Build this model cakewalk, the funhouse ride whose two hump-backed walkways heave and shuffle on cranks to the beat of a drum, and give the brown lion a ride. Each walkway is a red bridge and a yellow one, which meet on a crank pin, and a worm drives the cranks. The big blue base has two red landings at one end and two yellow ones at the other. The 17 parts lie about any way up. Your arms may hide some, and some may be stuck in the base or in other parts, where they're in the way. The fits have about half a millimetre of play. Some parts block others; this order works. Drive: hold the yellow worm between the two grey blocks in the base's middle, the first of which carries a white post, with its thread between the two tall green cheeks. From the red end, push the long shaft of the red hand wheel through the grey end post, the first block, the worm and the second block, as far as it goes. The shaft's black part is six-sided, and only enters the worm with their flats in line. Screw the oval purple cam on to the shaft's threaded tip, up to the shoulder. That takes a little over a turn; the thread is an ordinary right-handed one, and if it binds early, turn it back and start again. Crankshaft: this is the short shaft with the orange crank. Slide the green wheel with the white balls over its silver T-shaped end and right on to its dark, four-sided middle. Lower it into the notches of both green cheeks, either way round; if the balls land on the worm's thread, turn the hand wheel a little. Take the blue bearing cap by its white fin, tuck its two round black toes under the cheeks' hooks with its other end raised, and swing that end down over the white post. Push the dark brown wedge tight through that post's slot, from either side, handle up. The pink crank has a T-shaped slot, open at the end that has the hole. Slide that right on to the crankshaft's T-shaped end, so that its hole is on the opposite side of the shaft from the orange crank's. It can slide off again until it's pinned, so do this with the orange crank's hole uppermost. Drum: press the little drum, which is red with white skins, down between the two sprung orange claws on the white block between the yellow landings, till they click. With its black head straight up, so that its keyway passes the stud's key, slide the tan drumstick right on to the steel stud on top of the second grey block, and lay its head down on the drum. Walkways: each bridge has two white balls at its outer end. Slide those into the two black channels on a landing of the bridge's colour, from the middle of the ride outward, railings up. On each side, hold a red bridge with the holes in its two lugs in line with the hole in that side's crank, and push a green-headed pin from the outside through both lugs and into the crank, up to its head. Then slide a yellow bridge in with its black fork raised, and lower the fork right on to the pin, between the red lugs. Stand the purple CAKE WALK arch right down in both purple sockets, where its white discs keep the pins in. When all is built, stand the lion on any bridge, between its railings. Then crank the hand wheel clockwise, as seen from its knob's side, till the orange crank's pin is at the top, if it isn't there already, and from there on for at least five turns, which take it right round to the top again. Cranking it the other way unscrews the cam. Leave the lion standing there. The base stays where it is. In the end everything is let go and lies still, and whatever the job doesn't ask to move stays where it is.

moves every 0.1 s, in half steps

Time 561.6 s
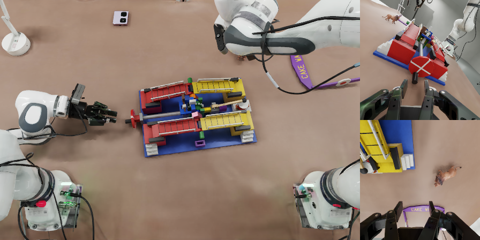C569 R572713405545589505487501599059e614604317 L432745345593535491512448415038e291673281

R561506543503496493500
R561508545501496494493
R564512549503496493493
R572514558502496491493
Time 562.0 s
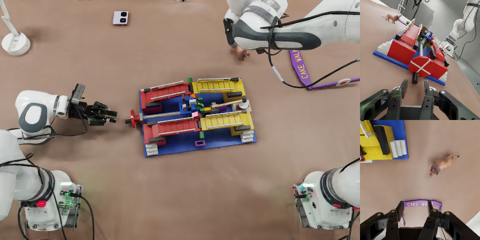C569 R582713412546588506487500599052e616605318 L432745345593535491512448415038e291673281

R558516548501496494500
R558520550501496494500
R559524556501496494500
R567528563500496492500
